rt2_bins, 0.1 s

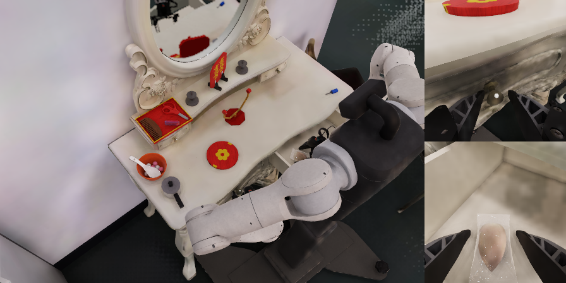R 213 -139 36, 56 32 -76, 50 -87 0, 74. L 249 174 55, 74 -27 -61, -34 -94 0, 39. Camera -124 614 1357, 41 -33 -85, -63 -77 0

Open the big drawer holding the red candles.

0 128 128 128 128 128 128 23 128 128 128 127 129 128 255
